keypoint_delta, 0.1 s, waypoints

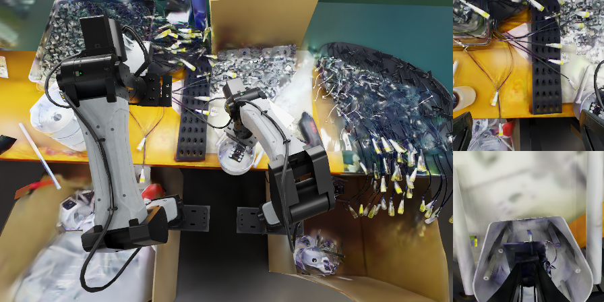R 50 751 279, 1 100 -1, 82 -1 -57, 13. L -188 524 318, 2 89 45, 100 -1 -4, 98. Camera 829, 0 95 31, 100 0 0

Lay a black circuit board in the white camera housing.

R501500500480500513521499485 L500500500505499500496500500
